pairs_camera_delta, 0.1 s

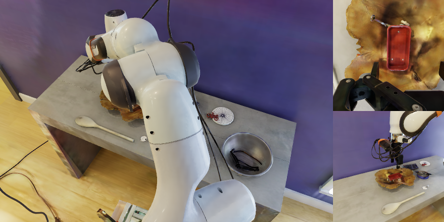R -179 -129 1195, 1 63 78, 47 -69 56, 88. Camera 988, -1 -63 -78

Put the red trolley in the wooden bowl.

done
